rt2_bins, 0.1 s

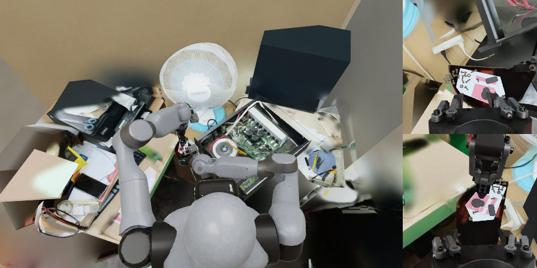R 524 89 -11, 55 28 -78, 42 -91 -3, 70. L 594 107 28, 0 7 -100, -97 -24 -2, 41. Camera -103 39 1257, 52 -4 -85, -8 -100 -1

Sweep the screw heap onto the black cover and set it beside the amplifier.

0 128 128 128 128 128 128 99 133 126 128 123 126 149 149
